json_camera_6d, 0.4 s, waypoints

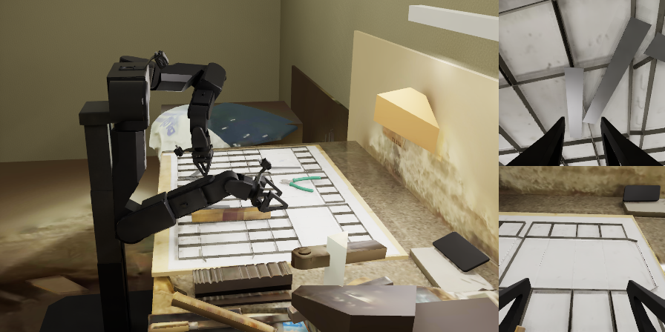R 97 102 1683, 92 31 22, 12 32 -94, 100. L -164 21 2068, 11 93 35, 8 -36 93, 37. Camera 781, 0 -94 -34
{"right": {"position": [0.097, 0.102, 1.683], "rotation": [0.363, -0.894, -0.262, 0.117, 0.323, -0.939], "gripper": 0.100}, "left": {"position": [-0.164, 0.021, 2.068], "rotation": [-0.990, 0.076, 0.120, 0.084, -0.364, 0.927], "gripper": 0.037}}

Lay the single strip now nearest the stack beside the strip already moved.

{"right": {"position": [0.097, 0.102, 1.683], "rotation": [0.363, -0.894, -0.262, 0.117, 0.323, -0.939], "gripper": 0.099}, "left": {"position": [-0.172, 0.024, 2.062], "rotation": [-0.990, 0.059, 0.127, 0.099, -0.353, 0.930], "gripper": 0.038}}
